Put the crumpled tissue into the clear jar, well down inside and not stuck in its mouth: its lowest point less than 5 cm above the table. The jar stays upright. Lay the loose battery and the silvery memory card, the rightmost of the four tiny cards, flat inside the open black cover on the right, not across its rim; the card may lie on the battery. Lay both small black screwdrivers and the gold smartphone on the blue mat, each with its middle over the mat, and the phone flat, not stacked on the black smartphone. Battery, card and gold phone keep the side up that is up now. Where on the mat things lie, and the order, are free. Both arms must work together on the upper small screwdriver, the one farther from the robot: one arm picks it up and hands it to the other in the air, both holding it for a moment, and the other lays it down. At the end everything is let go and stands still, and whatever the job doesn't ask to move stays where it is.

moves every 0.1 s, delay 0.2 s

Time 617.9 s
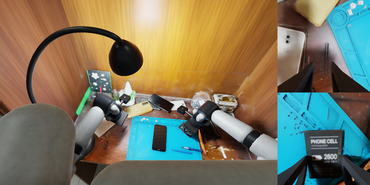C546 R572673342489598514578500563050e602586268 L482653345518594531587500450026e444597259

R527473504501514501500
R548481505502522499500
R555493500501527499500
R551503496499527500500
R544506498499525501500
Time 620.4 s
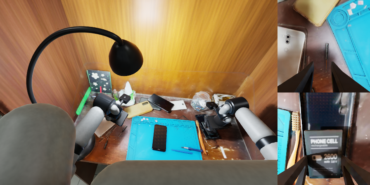C546 R602669343496598517599502514050e601591262 L482653345518594531587500450026e444597259

R499513499
R496506501500500501514
R495503500500500501509
R495503499499500501505
R497502499
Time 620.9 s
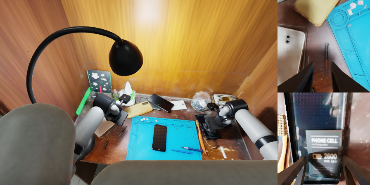C546 R605672344498598518599500514061e601591263 L482653345518594531587500450026e444597259

R497502499
R497501498
R497501499
R498501499
R498501499
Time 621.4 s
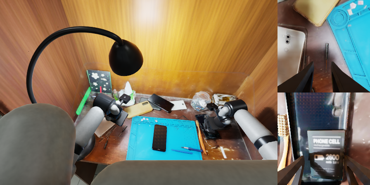C546 R604673344498598518599500513060e601591264 L482653345518594531587500450026e444597259

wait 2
R498499499
R497499499
R495500499
R494500499
R495499500
R497499500
hold
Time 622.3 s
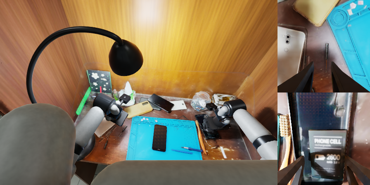C546 R603673344497598517599501513060e600591264 L482653345518594531587500450026e444597259

hold
hold
R501498500
R502499500
R502499500
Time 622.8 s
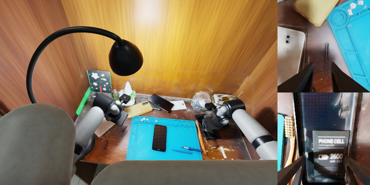C546 R602673344497598517599501514060e600592264 L482653345518594531587500450026e444597259

R502499500
hold
R499489500
R498478500500499500500
R480471506502494501495
R467469510504490500495
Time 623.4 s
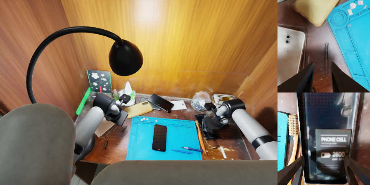C546 R599670344495598517599502515060e600592263 L482653345518594531587500450026e444597259

R447480512504486501492
R438491512504485501492
R436496515504485502492
R438493519506484502492e490493522
R438490524507484502492e490490526
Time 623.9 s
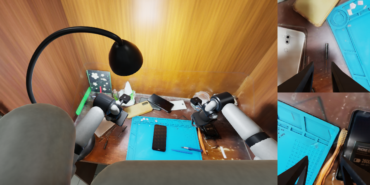C546 R575664346490598519593502536046e598592266 L482653345518594531587500450026e444597259

R441491522506485501492
R439493521505485502492
R436493520505484503492
R440499519504485504492
R444505518504486504492
